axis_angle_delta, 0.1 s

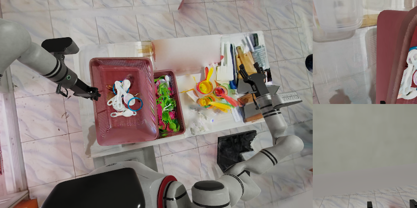R 344 -618 298, 96 -2 -29, -2 -100 1, 63. L 322 30 235, -34 -29 -90, -17 -92 36, 7. Camera 232 -88 866, 4 -18 -98, -18 -97 17

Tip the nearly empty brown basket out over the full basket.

right position: 0.0 0.0 0.0
left position: 1.1 -3.6 1.1; rotation: -0.85 -0.52 -0.01 5.9; gripper: 0.0
